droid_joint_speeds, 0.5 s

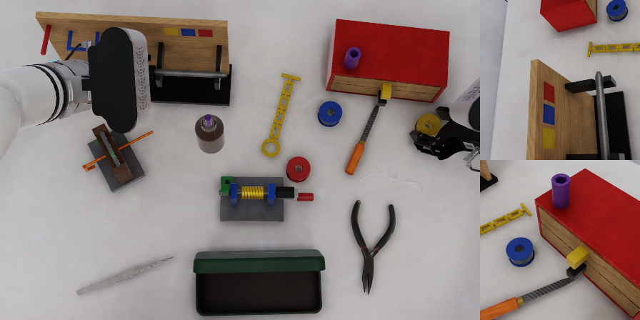R joints 37 109 -70 -39 -131 -60 112, 466 -217 18, 37 37 -85, 71 -70 0, 45. L joints -32 -110 84 74 141 69 -100, 483 173 105, 48 -30 -83, -87 -2 -50, 28. Camera 157 26 916, 26 2 -96, 7 -100 0

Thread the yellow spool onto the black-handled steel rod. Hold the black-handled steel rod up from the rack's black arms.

[0.01, 0.00, 0.01, 0.03, 0.01, 0.01, -0.02, 0.32, 0.00, 0.00, 0.00, -0.01, 0.00, -0.01, 0.00, 0.59]
